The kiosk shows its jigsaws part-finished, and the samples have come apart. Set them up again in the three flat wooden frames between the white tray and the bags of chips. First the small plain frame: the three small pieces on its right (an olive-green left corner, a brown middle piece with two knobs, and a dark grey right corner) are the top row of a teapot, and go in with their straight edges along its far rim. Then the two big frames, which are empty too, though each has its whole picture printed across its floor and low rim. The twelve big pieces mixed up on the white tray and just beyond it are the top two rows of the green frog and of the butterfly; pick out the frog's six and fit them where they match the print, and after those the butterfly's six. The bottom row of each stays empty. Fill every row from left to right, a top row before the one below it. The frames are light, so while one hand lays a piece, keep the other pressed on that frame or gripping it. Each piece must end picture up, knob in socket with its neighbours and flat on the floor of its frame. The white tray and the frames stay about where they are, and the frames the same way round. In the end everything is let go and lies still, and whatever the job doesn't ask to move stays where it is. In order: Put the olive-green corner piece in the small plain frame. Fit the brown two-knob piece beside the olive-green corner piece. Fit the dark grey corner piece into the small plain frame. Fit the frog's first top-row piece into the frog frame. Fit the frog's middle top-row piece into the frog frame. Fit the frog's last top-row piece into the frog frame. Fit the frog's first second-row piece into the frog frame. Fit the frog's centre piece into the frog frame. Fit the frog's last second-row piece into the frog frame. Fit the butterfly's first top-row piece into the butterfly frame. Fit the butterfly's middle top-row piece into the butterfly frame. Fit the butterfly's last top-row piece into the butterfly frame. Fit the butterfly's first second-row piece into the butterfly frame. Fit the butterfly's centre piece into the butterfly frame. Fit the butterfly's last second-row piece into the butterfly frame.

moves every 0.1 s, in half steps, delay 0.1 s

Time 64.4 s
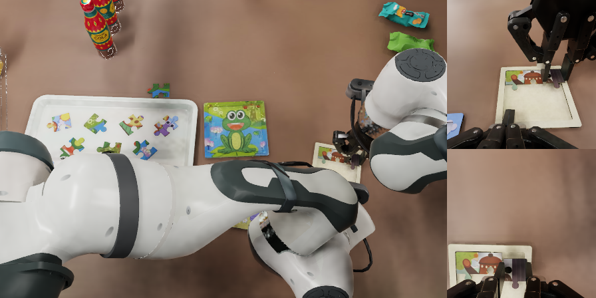C565 R569715340500600500598500478027e608560275 L549714327521563575596499473000e437606276

R502494499 L490510495
R501494497 L490510495
R501496497 L490510495
R501496497 L490510495
R501496497 L490510495
R501496497 L490510495
R501496497 L490510495
R503496497 L490510495
R503496497 L490510495
R502496495 L490510495
R502496495 L490510495
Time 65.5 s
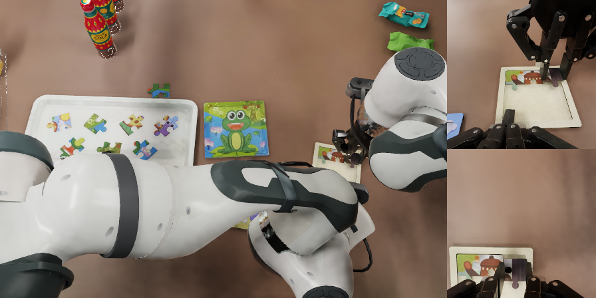C565 R569714340500600500597500478027e608560276 L549714327521563575596499473000e437606276

R502498495 L490510495
R502498495 L490510495
R502500495 L490510495
L490510495
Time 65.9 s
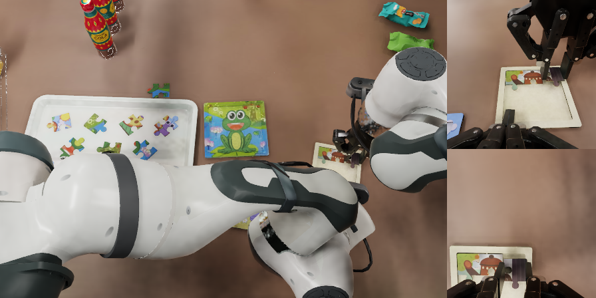C565 R569714340500600500598500478027e608560275 L549714327521563575596499473000e437606276

L490510495
L490510495
L490510495
L490510495
R497502503 L490510495
R497504503 L490510495
R496504506 L490510495
R495506509 L490510495
R495506509 L490510495
R493506509 L490510495
R493506509 L490510495
R493506509 L490510495
R493506509 L490510495
R493506509 L490510495
R493508509 L490510495
